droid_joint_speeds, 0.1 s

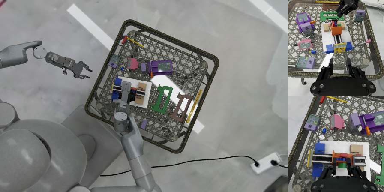R joints 68 42 -85 -110 101 36 -40, 467 -17 160, 54 40 -74, 60 -80 -1, 22. L joints -65 86 91 -111 -60 1 -37, 380 197 186, 37 -79 -49, -91 -42 0, 30. Camera 414 -191 1491, 7 7 -99, 71 -70 0

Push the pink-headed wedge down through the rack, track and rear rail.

[-0.25, 0.48, -0.22, -0.28, -1.13, -0.70, 0.88, 0.70, 0.00, 0.00, 0.00, 0.00, 0.00, 0.00, 0.00, 0.57]
